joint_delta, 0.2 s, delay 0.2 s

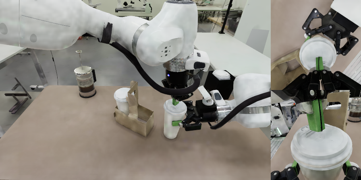R joints 92 -62 -90 -157 45 154 -128, 383 -142 116, 4 98 -18, 100 -4 0, 78. L joints -39 13 -18 -98 5 122 -2, 379 -148 196, 10 -15 -98, -83 -56 0, 0. Camera -64 5 569, 81 0 -58, 1 -100 1

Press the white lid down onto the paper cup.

R500499499500499501500499 L500505501486503520498499
